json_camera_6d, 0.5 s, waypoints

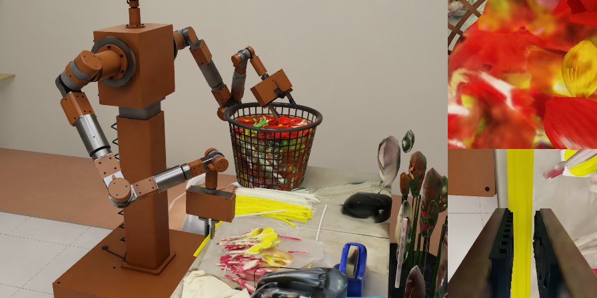R -48 286 1765, -4 92 38, 95 15 -28, 10. L 259 -158 2183, 53 84 9, -75 52 -41, 88. Camera 927, 0 -94 -34
{"right": {"position": [-0.048, 0.286, 1.765], "rotation": [0.317, -0.348, 0.882, 0.948, 0.153, -0.280], "gripper": 0.010}, "left": {"position": [0.259, -0.158, 2.183], "rotation": [0.386, -0.151, -0.910, -0.754, 0.516, -0.405], "gripper": 0.088}}

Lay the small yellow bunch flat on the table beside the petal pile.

{"right": {"position": [-0.048, 0.318, 1.777], "rotation": [0.317, -0.350, 0.882, 0.948, 0.151, -0.280], "gripper": 0.000}, "left": {"position": [0.259, -0.158, 2.182], "rotation": [0.385, -0.149, -0.911, -0.755, 0.516, -0.404], "gripper": 0.088}}
